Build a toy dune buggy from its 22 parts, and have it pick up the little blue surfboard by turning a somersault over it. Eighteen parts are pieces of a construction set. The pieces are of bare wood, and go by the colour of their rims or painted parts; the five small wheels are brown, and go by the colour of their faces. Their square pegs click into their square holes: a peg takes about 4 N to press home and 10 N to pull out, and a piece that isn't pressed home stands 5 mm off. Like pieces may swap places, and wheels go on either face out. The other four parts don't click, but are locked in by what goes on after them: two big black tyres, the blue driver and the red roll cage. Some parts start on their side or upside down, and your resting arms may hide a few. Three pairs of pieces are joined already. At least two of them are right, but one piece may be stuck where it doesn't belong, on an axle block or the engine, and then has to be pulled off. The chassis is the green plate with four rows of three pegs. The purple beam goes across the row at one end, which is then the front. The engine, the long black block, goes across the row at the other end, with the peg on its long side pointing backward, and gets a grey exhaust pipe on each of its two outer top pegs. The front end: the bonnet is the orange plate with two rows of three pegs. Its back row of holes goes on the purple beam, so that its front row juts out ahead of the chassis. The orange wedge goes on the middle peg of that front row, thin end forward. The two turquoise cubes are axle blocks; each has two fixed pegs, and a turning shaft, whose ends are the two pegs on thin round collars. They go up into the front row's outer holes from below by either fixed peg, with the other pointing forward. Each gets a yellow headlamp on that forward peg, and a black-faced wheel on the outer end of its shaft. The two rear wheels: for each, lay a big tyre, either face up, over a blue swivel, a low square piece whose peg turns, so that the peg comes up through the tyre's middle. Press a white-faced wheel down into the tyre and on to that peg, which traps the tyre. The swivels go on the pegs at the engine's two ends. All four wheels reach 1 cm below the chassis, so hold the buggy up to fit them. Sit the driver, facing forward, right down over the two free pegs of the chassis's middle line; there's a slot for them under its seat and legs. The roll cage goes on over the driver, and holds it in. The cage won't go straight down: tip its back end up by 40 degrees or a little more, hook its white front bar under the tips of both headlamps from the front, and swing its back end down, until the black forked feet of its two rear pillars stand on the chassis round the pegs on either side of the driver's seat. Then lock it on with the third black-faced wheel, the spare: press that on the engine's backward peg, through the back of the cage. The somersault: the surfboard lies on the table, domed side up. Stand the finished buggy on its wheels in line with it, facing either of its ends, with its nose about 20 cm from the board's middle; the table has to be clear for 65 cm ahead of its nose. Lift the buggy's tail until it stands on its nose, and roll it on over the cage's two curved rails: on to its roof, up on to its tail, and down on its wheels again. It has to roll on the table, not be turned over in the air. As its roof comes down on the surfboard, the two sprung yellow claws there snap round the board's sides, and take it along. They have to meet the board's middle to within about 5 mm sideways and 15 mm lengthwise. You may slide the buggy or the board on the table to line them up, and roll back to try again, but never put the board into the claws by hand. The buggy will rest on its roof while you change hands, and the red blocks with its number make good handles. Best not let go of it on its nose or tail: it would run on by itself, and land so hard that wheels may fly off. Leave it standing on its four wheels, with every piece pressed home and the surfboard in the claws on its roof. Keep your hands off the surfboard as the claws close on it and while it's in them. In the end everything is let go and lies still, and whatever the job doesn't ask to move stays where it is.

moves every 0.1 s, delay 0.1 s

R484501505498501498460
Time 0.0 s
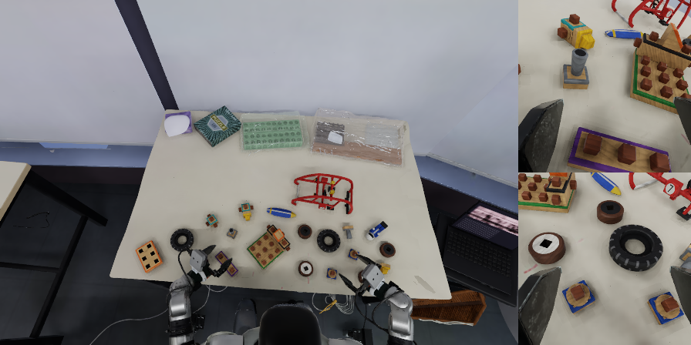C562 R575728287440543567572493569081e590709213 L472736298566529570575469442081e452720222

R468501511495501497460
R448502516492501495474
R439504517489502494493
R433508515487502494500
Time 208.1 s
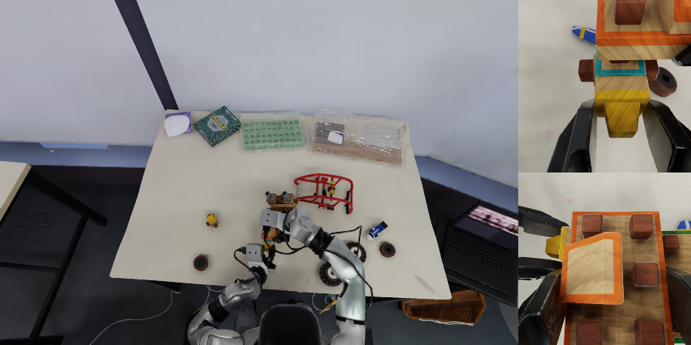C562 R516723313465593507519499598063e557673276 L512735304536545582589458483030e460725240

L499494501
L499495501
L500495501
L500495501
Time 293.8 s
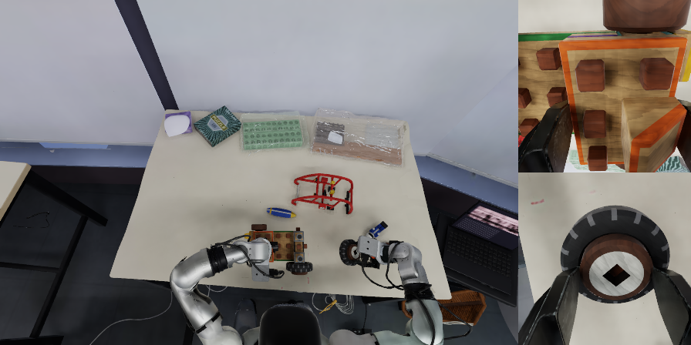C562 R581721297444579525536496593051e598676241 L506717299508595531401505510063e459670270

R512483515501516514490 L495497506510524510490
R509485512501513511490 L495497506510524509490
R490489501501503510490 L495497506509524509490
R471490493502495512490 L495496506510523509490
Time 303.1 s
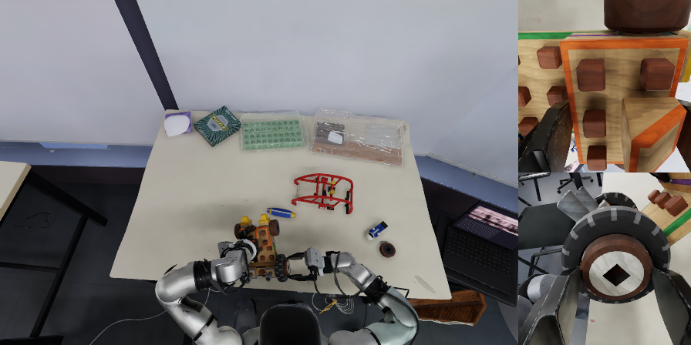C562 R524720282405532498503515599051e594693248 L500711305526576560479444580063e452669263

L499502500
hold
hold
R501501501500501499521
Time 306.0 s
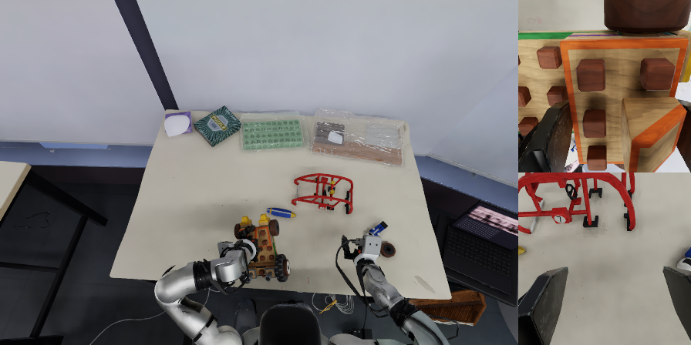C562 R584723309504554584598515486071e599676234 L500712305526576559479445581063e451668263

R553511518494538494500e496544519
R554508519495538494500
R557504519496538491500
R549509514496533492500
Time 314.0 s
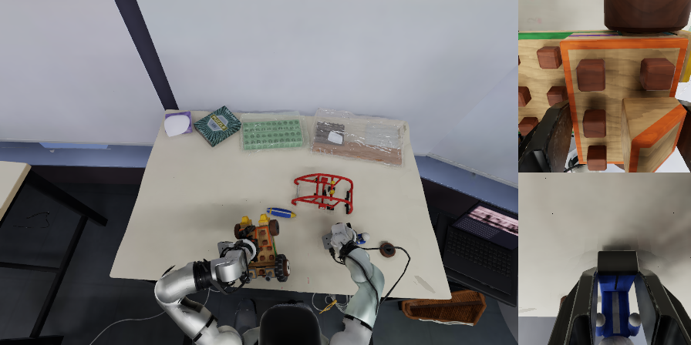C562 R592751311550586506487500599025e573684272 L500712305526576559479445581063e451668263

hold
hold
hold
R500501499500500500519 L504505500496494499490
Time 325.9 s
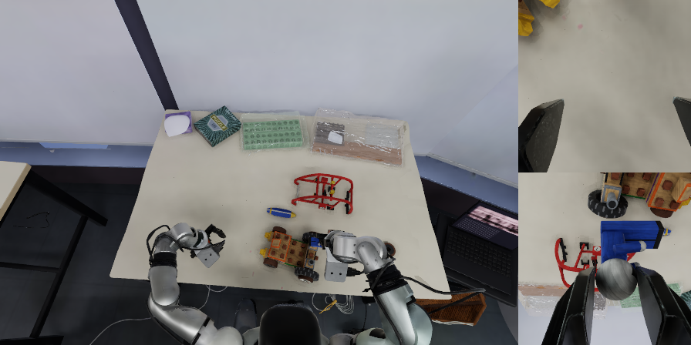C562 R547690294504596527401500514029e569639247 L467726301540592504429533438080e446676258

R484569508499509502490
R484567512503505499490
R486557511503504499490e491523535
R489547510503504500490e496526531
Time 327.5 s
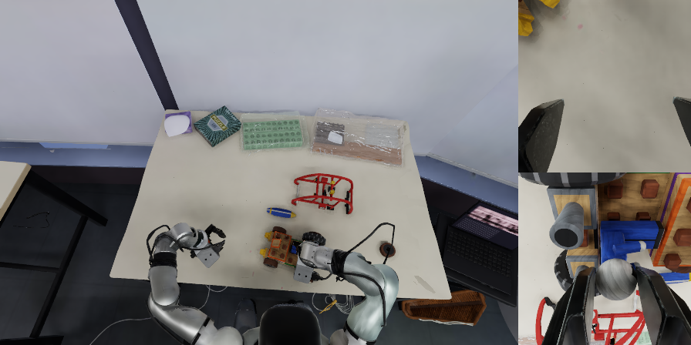C562 R541727298505597526404498527029e566652265 L467726301540592504429533438080e446676258

hold
hold
hold
R500504500498501499490
R499508500497501498490
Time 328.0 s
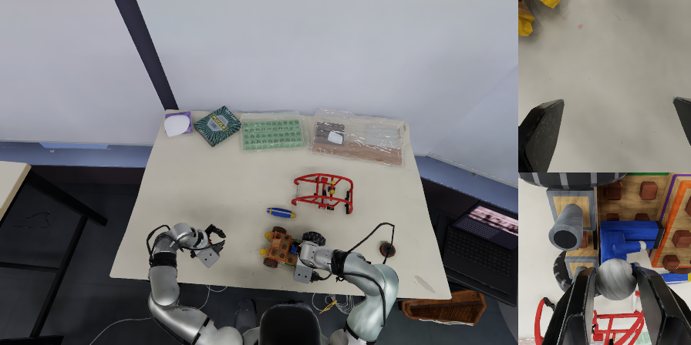C562 R541728297506597525404499527029e566653266 L467726301540592504429533438080e446676258

R499507500498501498490
R499504500
R500502500
R500503500
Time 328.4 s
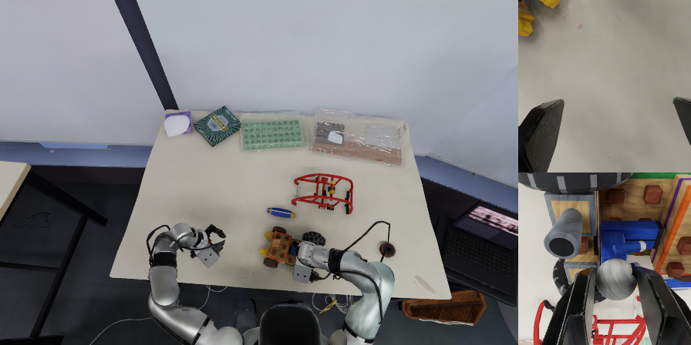C562 R541730298508597524404501527029e565654267 L467726301540592504429533438080e446676258

R500504500
R499504500e503506503
R500505500e503507503
R500505501
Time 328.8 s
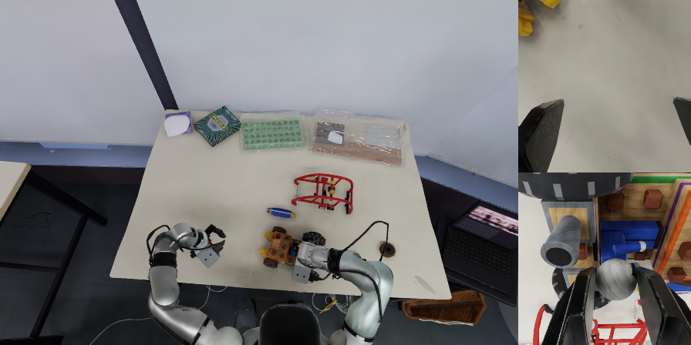C562 R540731297507597523404501528029e565655268 L467726301540592504429533438080e446676258

R500506501
R500507500
R500504500
R501503500
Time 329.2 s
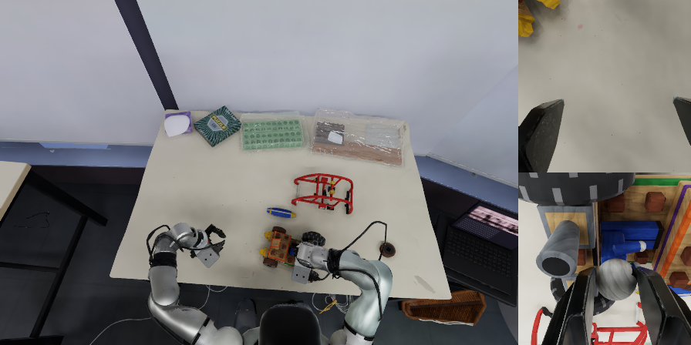C562 R540733298507597523404500527029e565656269 L467726301540592504429533438080e446676258

R503503499
R503503499
R503503499
R503503499
R503503499
R503503499
R503503499
R503503499
R503503499
R503503499
R503503499
R503503499499501499520
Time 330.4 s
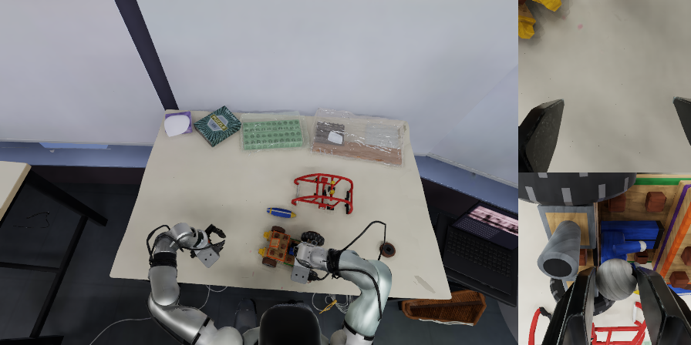C562 R540733298506597524404499527029e565657269 L467726301540592504429533438080e446676258

R503503499499501499520
R502502499499500499514
hold
hold
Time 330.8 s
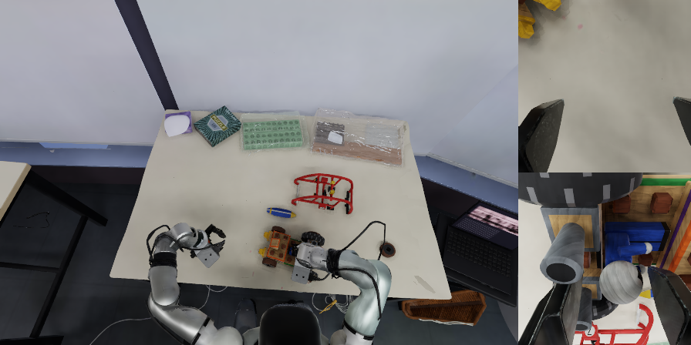C562 R540734298508597523404501528047e565657269 L467726301540592504429533438080e446676258

hold
hold
R499484498500502501500
R498469497501504503500
R498468497501515509500
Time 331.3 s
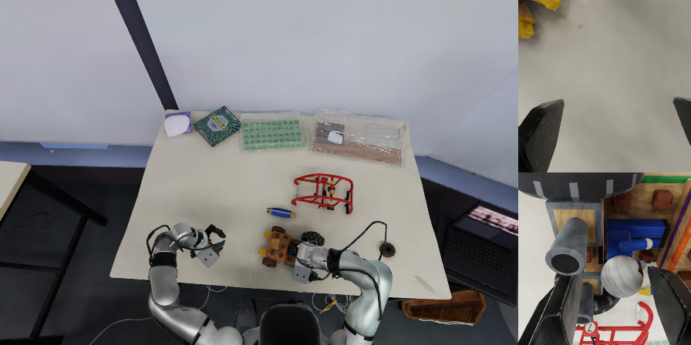C562 R541729298508597525404500529047e566655267 L467726301540592504429533438080e446676258

R497476497501524515500
R500483503502530518500
R502483508503531518500
R503485513503531518500
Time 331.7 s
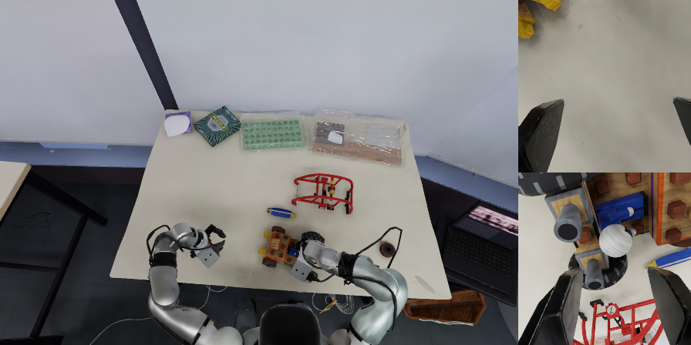C562 R542722299499596526419483557047e572653262 L467726301540592504429533438080e446676258

R504486516503532518500e517508495
R505489518503532519500e516511497
R506490521504533519500
R506492522505532518500
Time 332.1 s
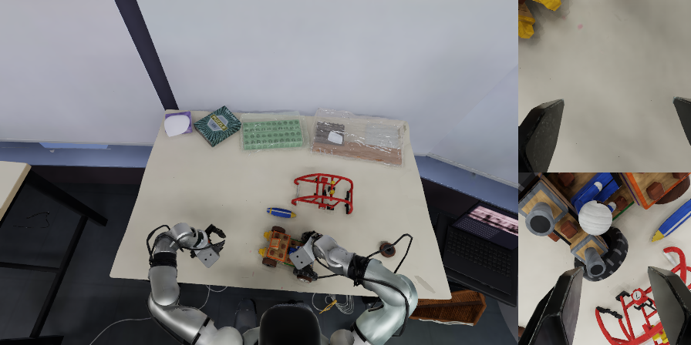C562 R544719303491595531447469579047e577655261 L467726301540592504429533438080e446676258

R507495522504532518500
R508496522504532519500
R508495523505532519500
R508495523505532519500
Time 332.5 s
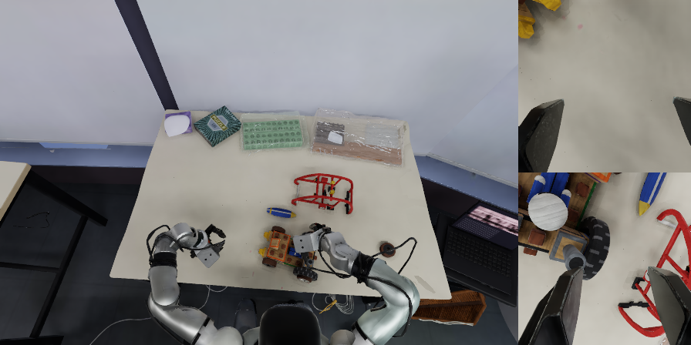C562 R548719311485590542492457590047e580658261 L467726301540592504429533438080e446676258

R508494523504532519500
R508494523504532519500
R508493523504533519500e504515505
R508494522504532519500e504516505
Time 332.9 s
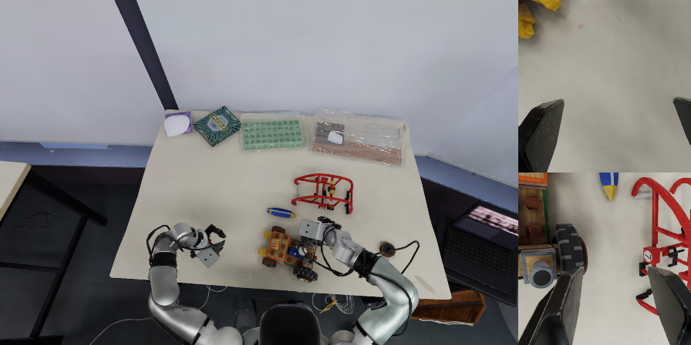C562 R552719318486585551535456582047e581662262 L467726301540592504429533438080e446676258

R506492523505532519500
R505490524506531519500
R506492522505531519500
R507495521505532519500
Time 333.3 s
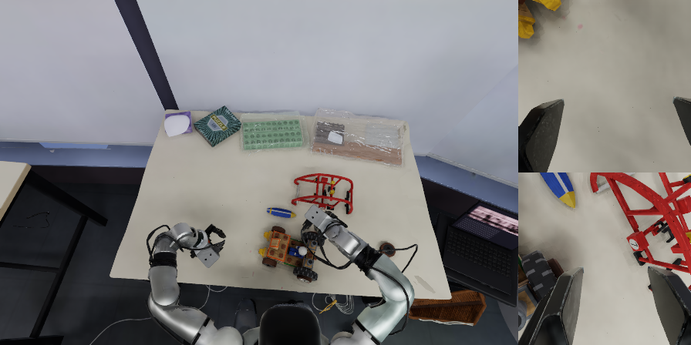C562 R555719324491580559567461563047e582667264 L467726301540592504429533438080e446676258

R505497521505532520500
R504501520505531520500
R505503519505531520500e500528506
R504505518505532520500e500540505
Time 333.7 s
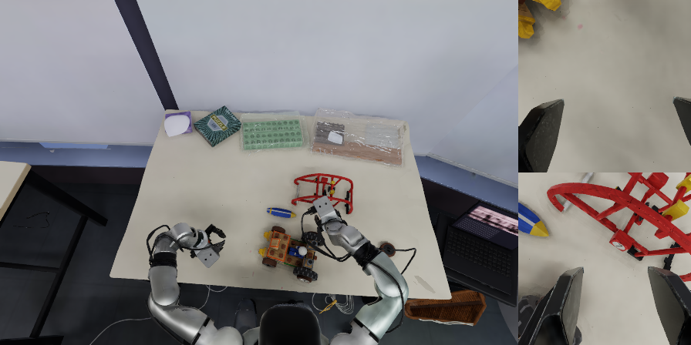C562 R559723330501576565594477526047e581675266 L467726301540592504429533438080e446676258

R503502518506532520500
R501494518507527518500
R502493516507523515500
R502497513506516510500
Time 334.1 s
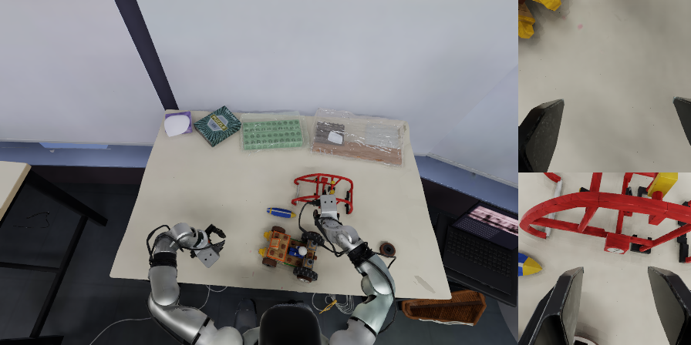C562 R561728334509574567600492496047e580686268 L467726301540592504429533438080e446676258

R501502511504510507500
R501499507503505504500
R501496505503502502500e498507500
R500494503e499506499
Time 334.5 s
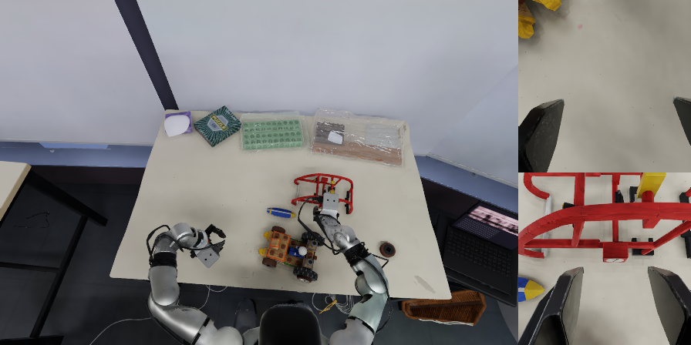C562 R561730337511573567599500483047e578690268 L467726301540592504429533438080e446676258

R499493503
R500492503
R499494502
R499494501
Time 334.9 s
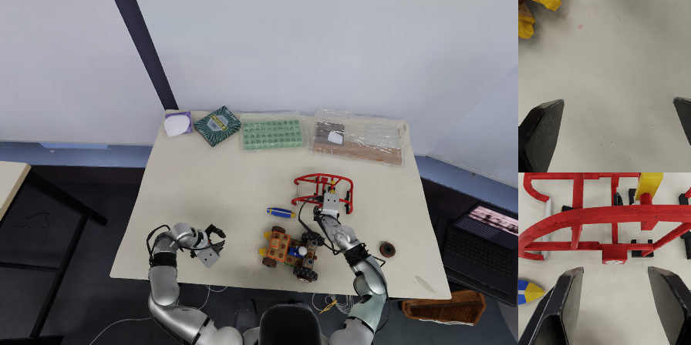C562 R561730337511572568598501483047e578691268 L467726301540592504429533438080e446676258

R499495501
R499497501
hold
hold
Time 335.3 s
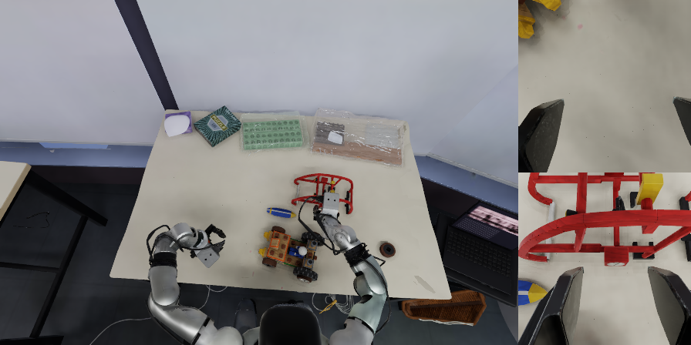C562 R561729337511572569599501483047e578691268 L467726301540592504429533438080e446676258

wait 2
R502506504
R503513508501500499500
R504517510502500499500
R503517508
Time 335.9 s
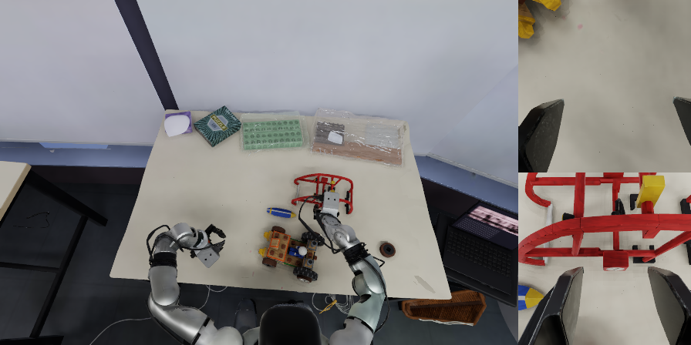C562 R561731339511571570599501484047e577693268 L467726301540592504429533438080e446676258

R504516506e492514500
R503512502e494513499
R502509502
R504505503
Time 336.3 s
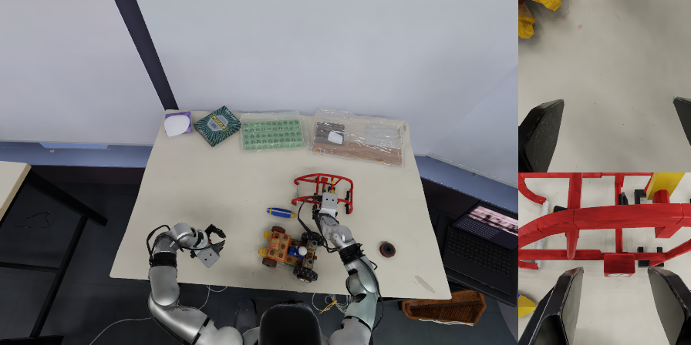C562 R562735341511570571599501483047e574696269 L467726301540592504429533438080e446676258

R501510503
R500510503
R500511502
R500507502
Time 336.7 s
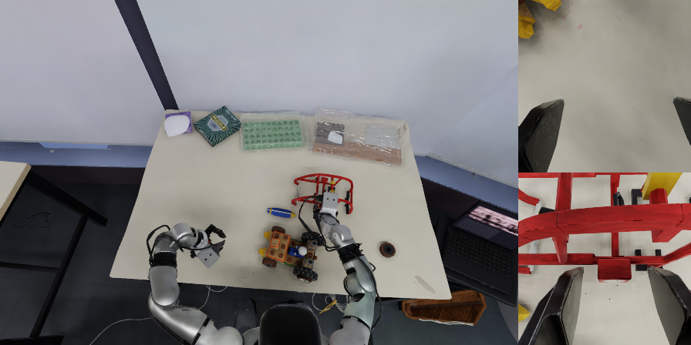C562 R563737342511570570598501483047e573696269 L467726301540592504429533438080e446676258

R500504501
R499502500
R498502500
R498502499
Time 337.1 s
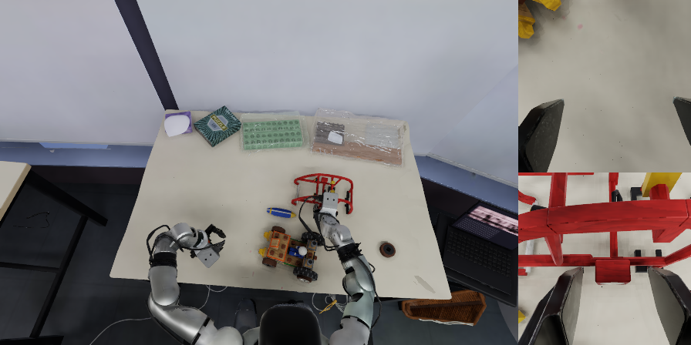C562 R563738342512570570598501482047e573696270 L467726301540592504429533438080e446676258

R499501500
R499501500
hold
hold
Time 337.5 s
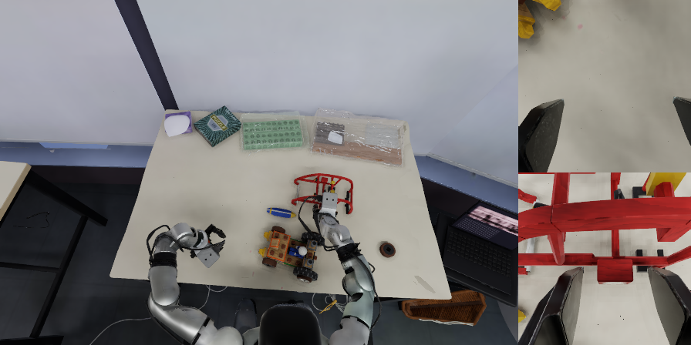C562 R563739342512570570599501483047e572696270 L467726301540592504429533438080e446676258

hold
R500500500501501500462
R500500500501501500462
R499500499500500500476
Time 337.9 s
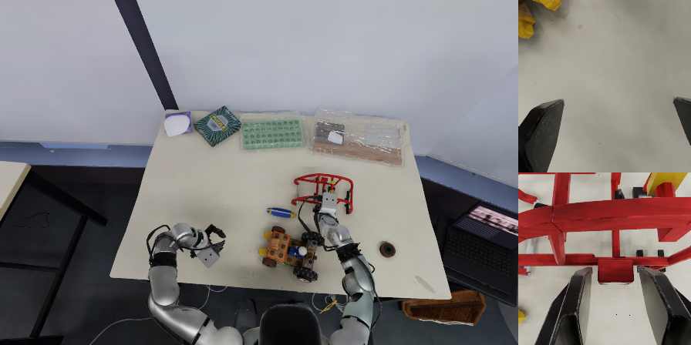C562 R563738343512569571598501483024e572697270 L467726301540592504429533438080e446676258

R500501499500500500487
R500501499500500500487
R500500499500500500487
R500482499499498500490 L500500499499493497500
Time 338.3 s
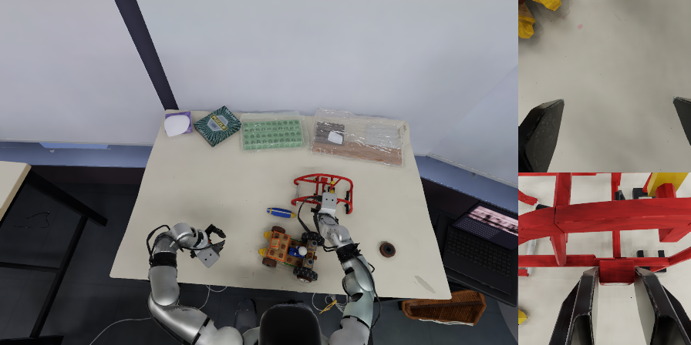C562 R562738342512569571599501483024e573696270 L467726301540592504429533438080e445676258

R500464499499497500490 L500499498498486494500
R481454491500489501490 L500498496497478490500
R459454482501480501490 L502497497497474487500
R439471472500475501490 L502498497497472486500
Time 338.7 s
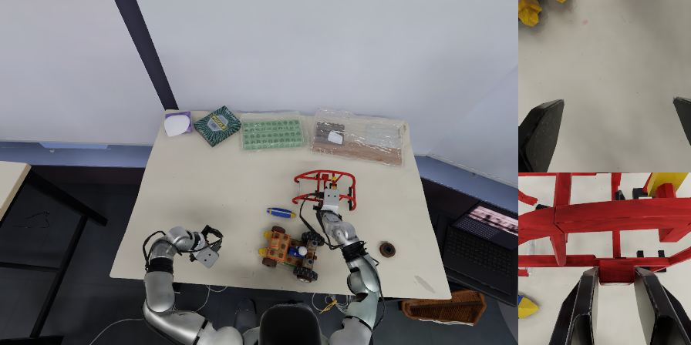C562 R561728341508570571599498490024e575693270 L466726299544589509443535426080e443675254

R431484468500474501490e493513500 L503498498496472486500
R428493465500474502490e485520502 L502498499496476488500
R432493466501475501490 L502498499497479490500
R437490469503477500490 L502499500498484493500
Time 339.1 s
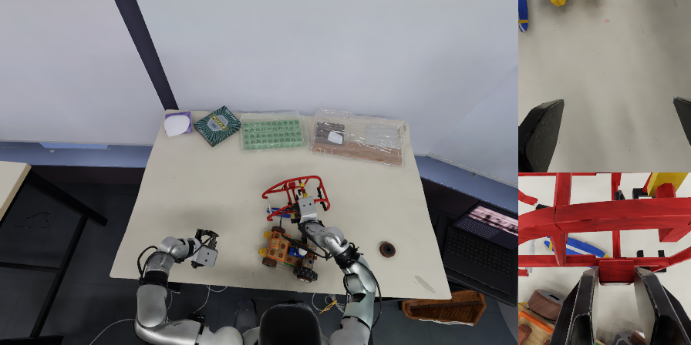C562 R533724329482571568597500526024e571696270 L466725298552583521477537410080e440674246

R434495466501476500490 L501499499499488495500
R431497464500475500490 L502499501500493497500
R432498463500475500490e464507505 L501499502501496498500
R435507464500475500490e464510502 L501499502
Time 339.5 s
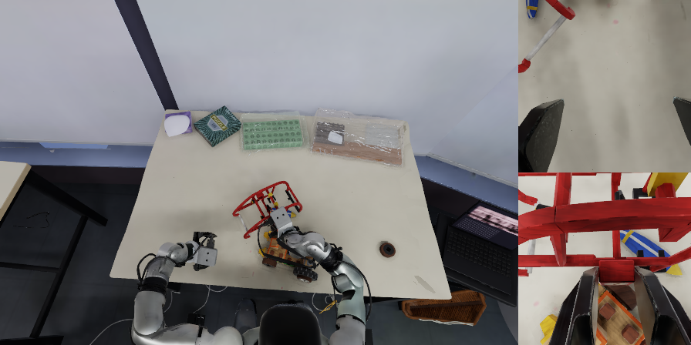C562 R513723319466570562587499549024e564698272 L466725298553582524487536408080e440673243

R440513468500476500490 L500498502
R460525481501481499490 L500498502
R470533485500483499490 L501499502
R485531494501490499490 L501499502
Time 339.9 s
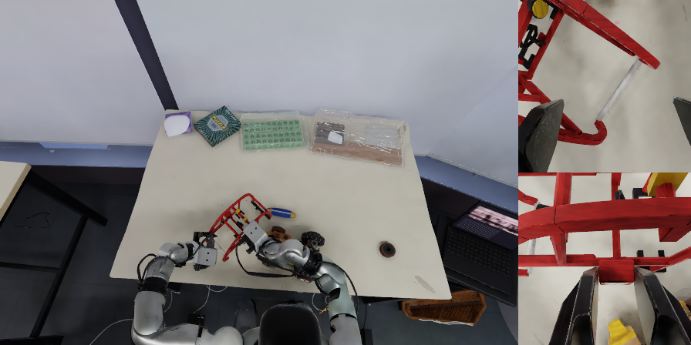C562 R492730309449571548568499573024e554701272 L466725298553581525488536408080e440673243

R492527497501494500490
R496518499
R497513499
R497506500
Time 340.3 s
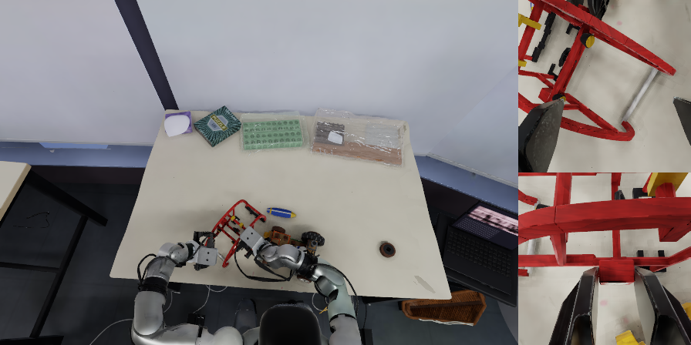C562 R491737308447571546564499577024e554703271 L466725298553581525488537408080e440673243

R498503500
R499502499
R499501499
R499501499
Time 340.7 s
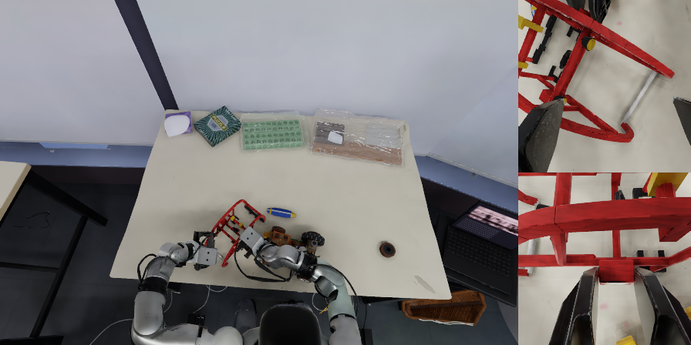C562 R490738308446570546564499577024e554704271 L466725298553581526488537408080e440673243

R499502499
hold
R500501499500500499520 L500495506499494495460
R500501499500500499520 L501491513498488490460
R506483495499500500514 L501487521497480485460
R511464491 L502485525496477483477
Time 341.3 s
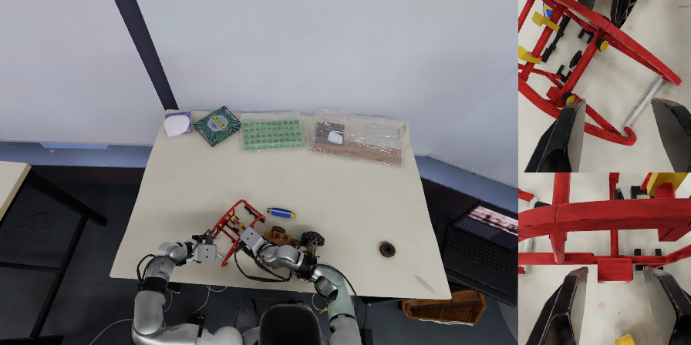C562 R491738308448571547565497576042e555702272 L467723301557576530503535406035e440673244

R522444490 L502483527496474481489
R530435492 L502481528496474481500
R549451495 L502481528496473481500
R560471493499498502500 L503482528495474480500
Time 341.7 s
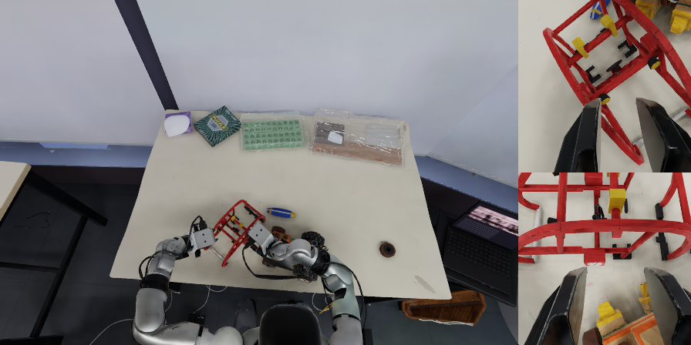C562 R500722307449571548566497575042e561698272 L467718310561567543535527410025e440673245

R570487496 L503483527495474480500
R568491495500497502500 L503483527496475480500
R571492499501498502500 L503488523497478483500
R574492503e555482457 L505493518497482486500
